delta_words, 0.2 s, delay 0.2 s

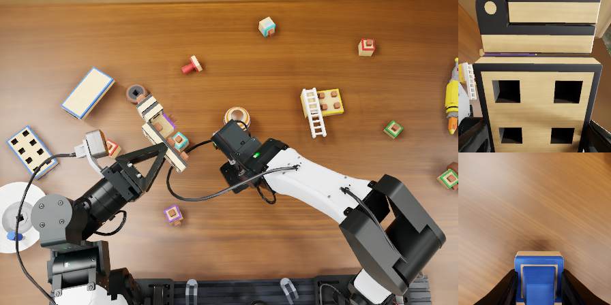R 23 870 237, -15 97 21, 85 1 53, 31. L -117 622 201, 73 -2 68, 15 -97 -20, 63. Camera 903, 0 95 31, 100 0 0

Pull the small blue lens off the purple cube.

R left 4 down 8 away 11 tipaway 2 close 11 L right 0 close 10
